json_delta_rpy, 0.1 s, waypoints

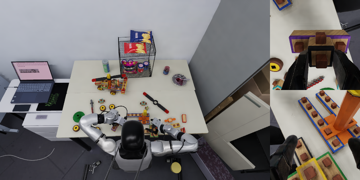R 204 -127 88, 40 72 -57, 87 -49 0, 70. L 204 131 122, -2 1 -100, -91 42 2, 31. Camera -157 8 1169, 53 -2 -85, -1 -100 2

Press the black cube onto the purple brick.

{"right": {"position": {"x": -0.5, "y": 0.7, "z": 0.8}, "rotation": {"roll": 0.1, "pitch": 0.1, "yaw": 0.0}, "grip": 0.84}, "left": {"position": {"x": 11.5, "y": -1.2, "z": 14.4}, "rotation": {"roll": 0.0, "pitch": -1.0, "yaw": -16.0}, "grip": 0.00}}
